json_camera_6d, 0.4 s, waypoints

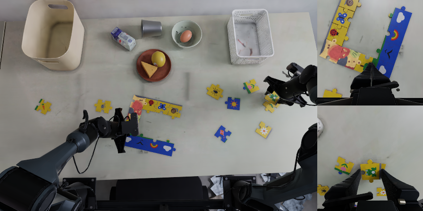R 463 -37 819, 0 21 98, 78 61 -13, 53. L -116 101 816, 34 15 93, 10 98 -19, 0. Camera 834, 0 -21 -98
{"right": {"position": [0.463, -0.037, 0.819], "rotation": [0.621, -0.765, 0.169, 0.784, 0.607, -0.130], "gripper": 0.053}, "left": {"position": [-0.116, 0.101, 0.816], "rotation": [0.933, -0.162, -0.320, 0.103, 0.976, -0.194], "gripper": 0.000}}

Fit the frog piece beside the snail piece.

{"right": {"position": [0.374, -0.024, 0.817], "rotation": [0.158, -0.965, 0.208, 0.987, 0.154, -0.035], "gripper": 0.051}, "left": {"position": [-0.118, 0.105, 0.819], "rotation": [0.939, -0.160, -0.305, 0.098, 0.973, -0.209], "gripper": 0.000}}
